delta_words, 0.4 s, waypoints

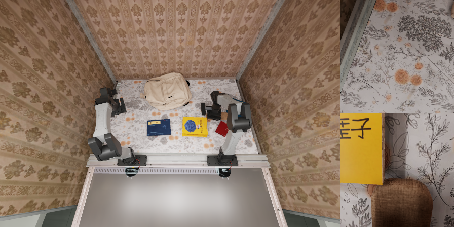R 334 938 499, -1 100 -2, 3 2 100, 57. L -382 789 449, -14 90 41, 95 0 31, 73. Camera 956, -3 87 50, 100 4 0

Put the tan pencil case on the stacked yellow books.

R right 6 up 46 away 8 tipaway 0 close 6 L right 0 tipaway 0 close 1
